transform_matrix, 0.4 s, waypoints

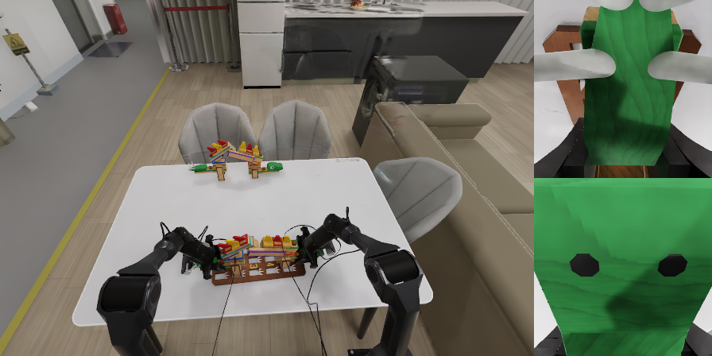R 339 -111 54, -2 50 -87, -100 -8 -2, 31. L 319 166 62, 4 -50 -87, 100 7 1, 31. Camera -68 23 907, 69 -3 -72, -5 -100 0
right matrix: 0.081 -0.996 -0.021 0.339 -0.862 -0.081 0.501 -0.111 -0.501 -0.022 -0.865 0.054; gripper: 0.031
left matrix: -0.054 0.998 0.039 0.319 0.865 0.067 -0.497 0.166 -0.498 0.007 -0.867 0.062; gripper: 0.031

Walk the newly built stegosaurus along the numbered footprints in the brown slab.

right matrix: 0.059 -0.998 -0.032 0.336 -0.866 -0.067 0.495 -0.122 -0.496 -0.002 -0.868 0.045; gripper: 0.000
left matrix: -0.054 0.998 0.039 0.319 0.865 0.066 -0.497 0.166 -0.498 0.007 -0.867 0.062; gripper: 0.000
